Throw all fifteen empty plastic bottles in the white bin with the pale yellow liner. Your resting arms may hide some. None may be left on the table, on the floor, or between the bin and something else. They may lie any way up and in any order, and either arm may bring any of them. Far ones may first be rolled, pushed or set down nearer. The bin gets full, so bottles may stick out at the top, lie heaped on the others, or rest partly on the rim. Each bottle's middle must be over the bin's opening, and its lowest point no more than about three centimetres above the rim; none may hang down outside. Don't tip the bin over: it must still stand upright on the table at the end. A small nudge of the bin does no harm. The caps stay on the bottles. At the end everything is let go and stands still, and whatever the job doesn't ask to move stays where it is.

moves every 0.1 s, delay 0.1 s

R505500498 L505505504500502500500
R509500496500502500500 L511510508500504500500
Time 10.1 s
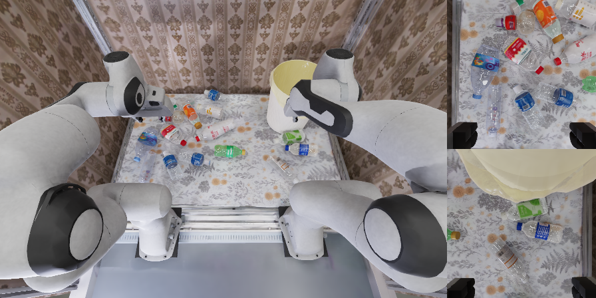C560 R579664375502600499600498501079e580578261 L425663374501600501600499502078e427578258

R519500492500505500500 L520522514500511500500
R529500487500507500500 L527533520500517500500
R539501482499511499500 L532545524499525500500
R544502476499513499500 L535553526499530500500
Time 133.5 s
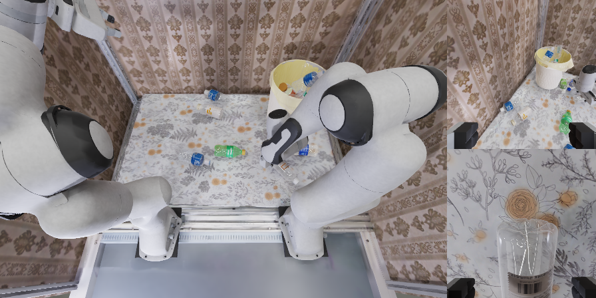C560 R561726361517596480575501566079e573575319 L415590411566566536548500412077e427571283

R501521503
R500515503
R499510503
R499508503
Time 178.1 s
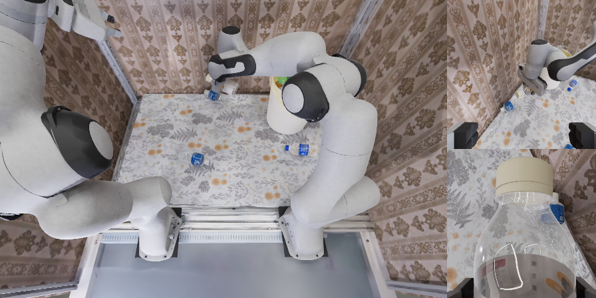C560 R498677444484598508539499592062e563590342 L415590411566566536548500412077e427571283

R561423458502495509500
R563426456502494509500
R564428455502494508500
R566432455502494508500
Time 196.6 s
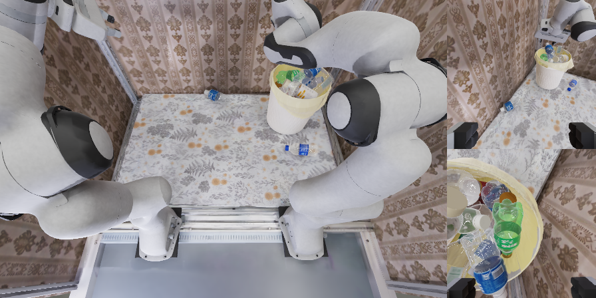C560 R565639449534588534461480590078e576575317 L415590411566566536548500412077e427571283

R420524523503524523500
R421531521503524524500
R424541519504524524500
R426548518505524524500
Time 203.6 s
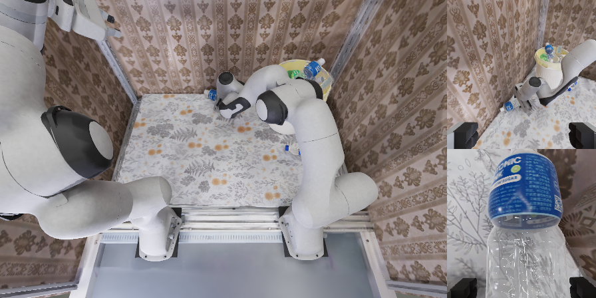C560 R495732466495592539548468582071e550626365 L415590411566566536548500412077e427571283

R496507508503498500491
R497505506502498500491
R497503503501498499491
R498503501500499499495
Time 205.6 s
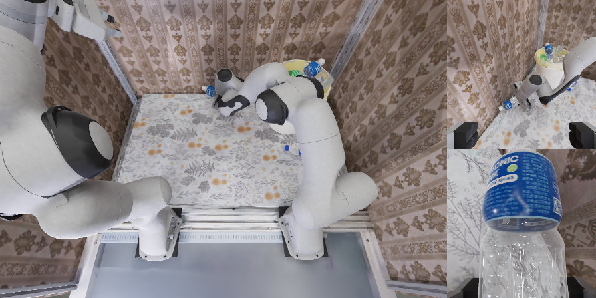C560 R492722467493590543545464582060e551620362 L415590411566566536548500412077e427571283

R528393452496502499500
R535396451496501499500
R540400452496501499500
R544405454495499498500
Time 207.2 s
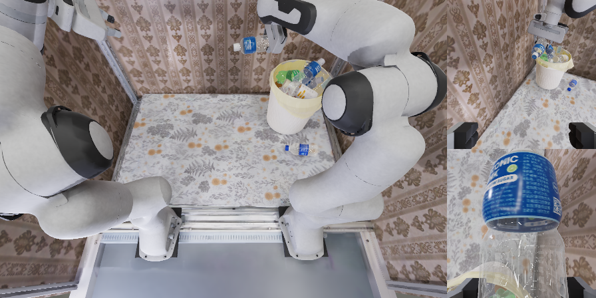C560 R546630448479597511480485597060e578577325 L415590411566566536548500412077e427571283

R569499499487466501500
R567517502487468502500
R566530504488469502500
R557541504490475501500
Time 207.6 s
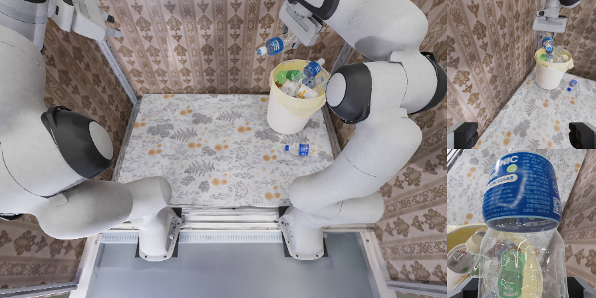C560 R569633450478597494450494586060e584581333 L415590411566566536548500412077e427571283

R548546503492479500500
R533542500494487500500
R521537497496492500500
R511526495498495499500
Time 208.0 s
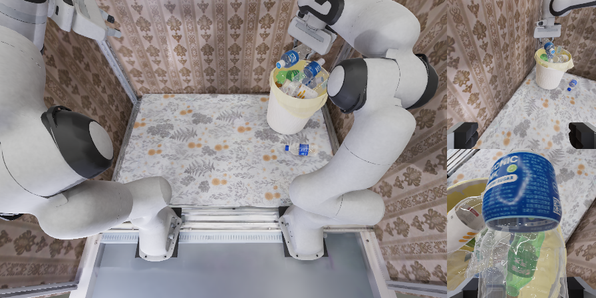C560 R582648453479597485438499578060e588587341 L415590411566566536548500412077e427571283

R506519494499497499500
R502510492
R501505490
R500500489500499498519
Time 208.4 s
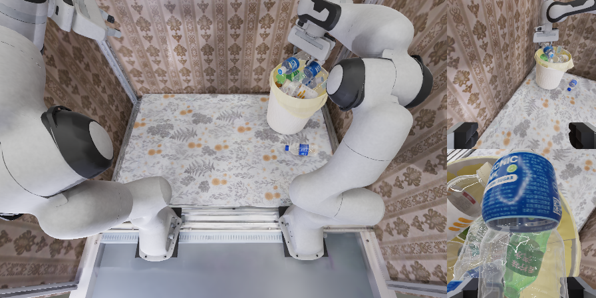C560 R584656454479596483436499577060e589589344 L415590411566566536548500412077e427571283

R500497489500499498519
R500496489500499498514
R500495489
R500495488
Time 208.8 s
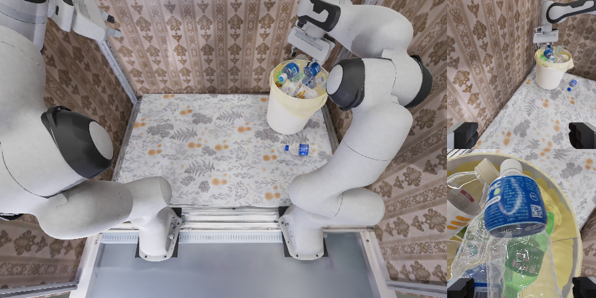C560 R584657454479596483436499577079e590589344 L415590411566566536548500412077e427571283

R500495488
R499495489
R499495490
R499496493
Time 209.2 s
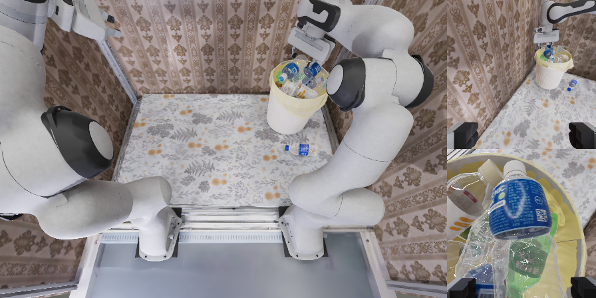C560 R584656453481597483436501576077e589588343 L415590411566566536548500412077e427571283

R500498496
hold
hold
R500502502
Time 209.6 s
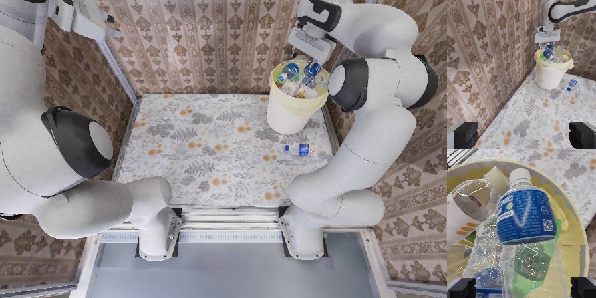C560 R584655451481597483435501576077e589587341 L415590411566566536548500412077e427571283

R500501502
R499501502
R499501502
R500501502
R500501502
R500501502
R500501502
R500501502
R500500502
R500500502
R500499502
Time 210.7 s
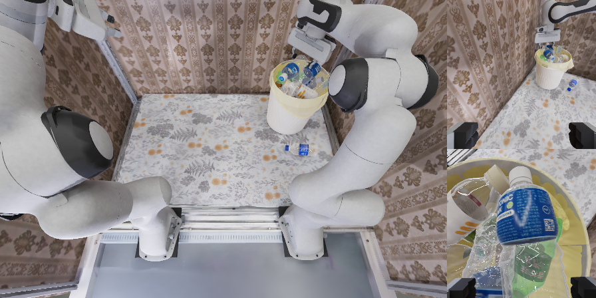C560 R584656451481597483435501576077e589587342 L415590411566566536548500412077e427571283

R500499502
R500499502
R500499502
hold
R502490501500502500500
R503481500501504500500
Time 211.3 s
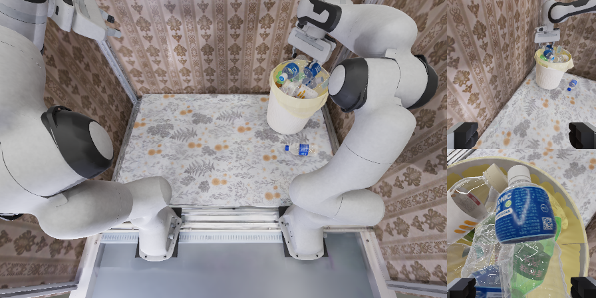C560 R584655452481597484435500576077e589587342 L415590411566566536548500412077e427571283

R511465493502509498500
R518453484502515497500
R528448465503522495500
R535447449504527494500
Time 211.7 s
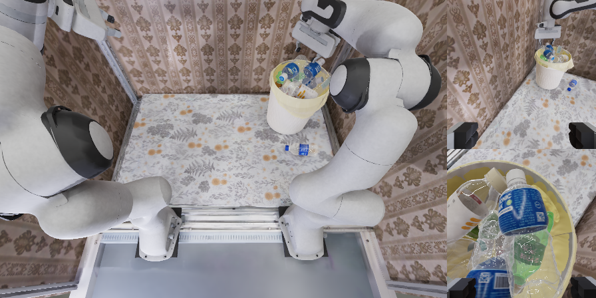C560 R588648453482598489441498581077e589585339 L415590411566566536548500412077e427571283

R538459433506531494500
R537472423507534494500
R533488417508536494500
R530500413509536494500
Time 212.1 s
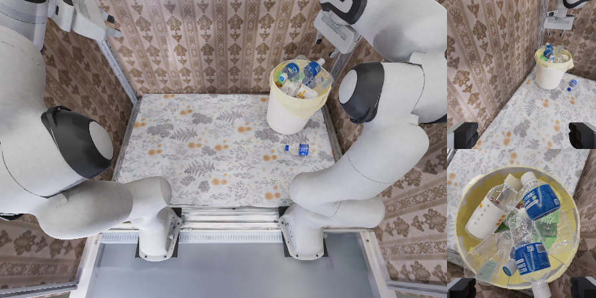C560 R601634441487599499465496594077e587577323 L415590411566566536548500412077e427571283

R525511409509536494500
R522518406509535494500
R517528403509533494500
R513535400509530494500
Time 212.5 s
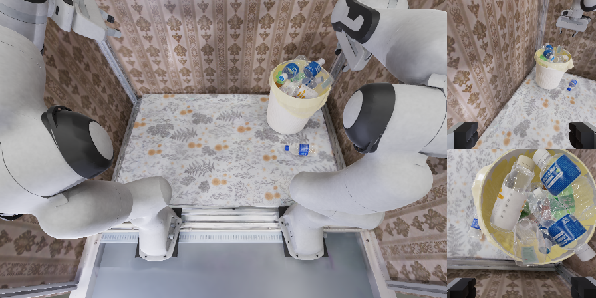C560 R611635421495599510496490599077e580572301 L415590411566566536548500412077e427571283

R503546400507522495500
R494555401505515496500
R483564409504509498500
R476569416503507498500
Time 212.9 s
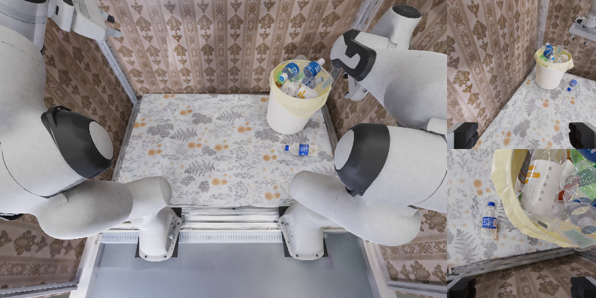C560 R614647397502599514514486598077e572573281 L415590411566566536548500412077e427571283

R470575427503505499500
R464579436503504500500
R460583450503504500500
R458587461503504501500
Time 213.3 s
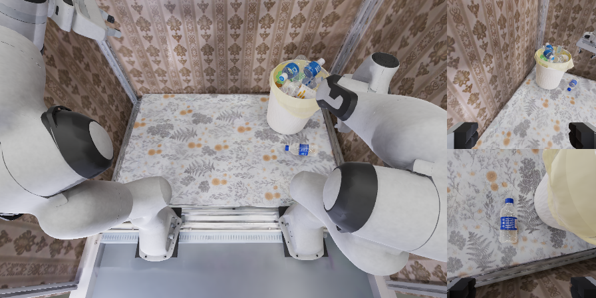C560 R608667379504599514515485598077e566577268 L415590411566566536548500412077e427571283

R463583475503504501500
R468579486502504502500
R478568496501504502500e481487573
R490561503e499486582
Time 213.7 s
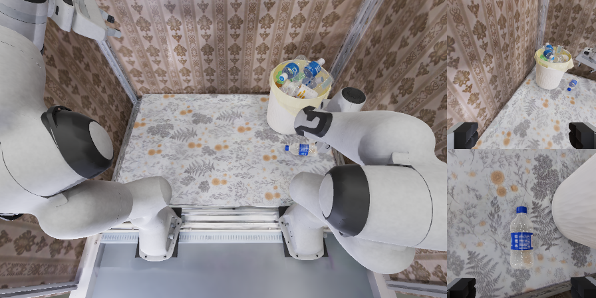C560 R596689373503599517517483597077e565576272 L415590411566566536548500412077e427571283

R499551505
R502541506
R504529506499502502500
R504520505500502502500
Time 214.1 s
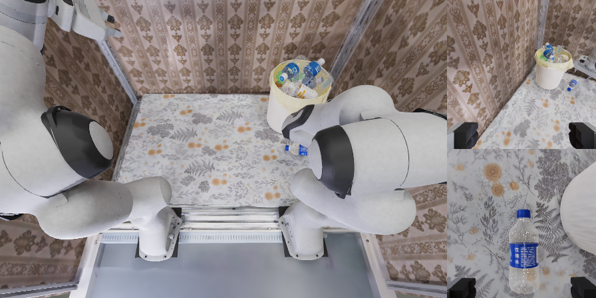C560 R593703376504598517516483597077e565573291 L415590411566566536548500412077e427571283

R505513501
R506508498
R506505495
R507503494
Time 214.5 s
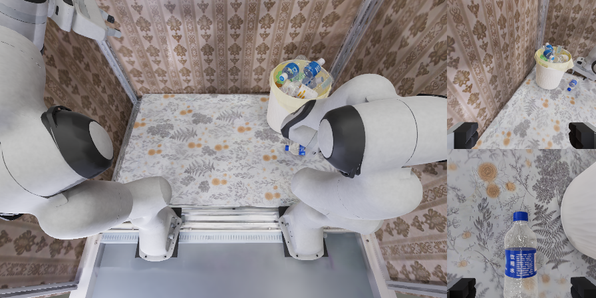C560 R592706377503599517517483597077e569572298 L415590411566566536548500412077e427571283

R507503493
R507503493
R506503493
R505503493
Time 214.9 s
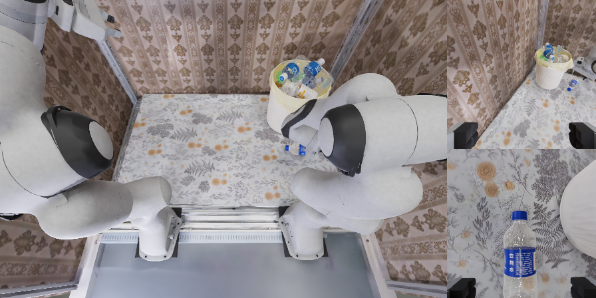C560 R593706377503598517517483597077e569572299 L415590411566566536548500412077e427571283

R503502494
R501501496
hold
hold
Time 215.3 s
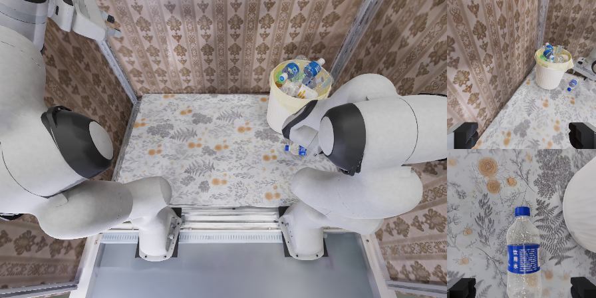C560 R594707376503599517518483597077e569572299 L415590411566566536548500412077e427571283

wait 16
R501509501
R502519502
R503534505
R503542507500501502500
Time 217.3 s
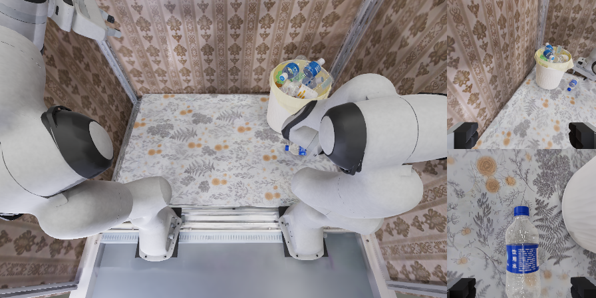C560 R594707376505598518517482597077e571572301 L415590411566566536548500412077e427571283

R502543507499503502500
R501549509499503504500
R501554513498503503500
R500554514e535534582
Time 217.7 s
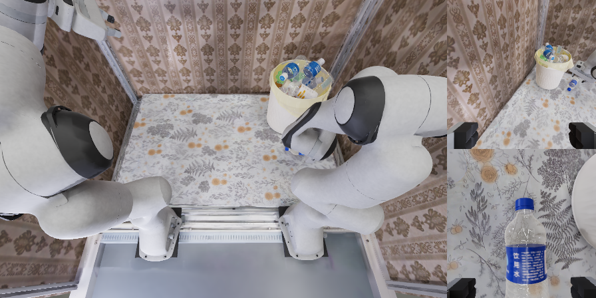C560 R596717376504598518518481596077e581574315 L415590411566566536548500412077e427571283

R502554514
R505546512
R506538511
R506528509
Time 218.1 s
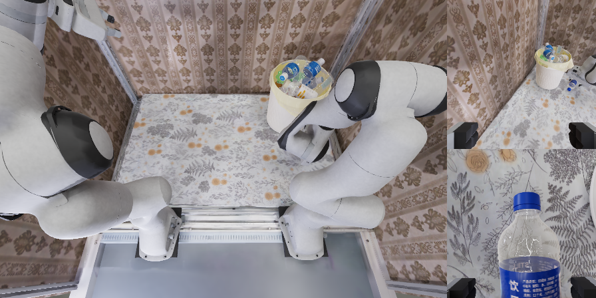C560 R595728378504599517519483597077e588581332 L415590411566566536548500412077e427571283

R505520508
R505513507
R505509506
R505507505501500500495
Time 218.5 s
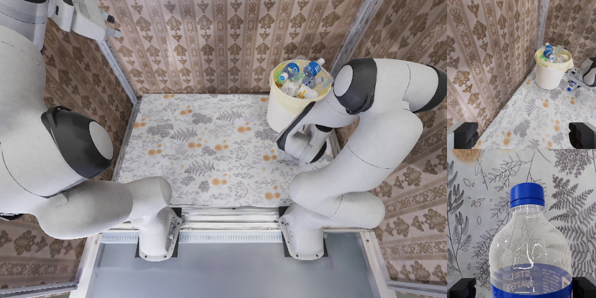C560 R595733379504599516519484597077e591585338 L415590411566566536548500412077e427571283

R505507505501500500495
R505507504501500500491e503506508
R504507503500500500491e503506508
R502506502500501501491
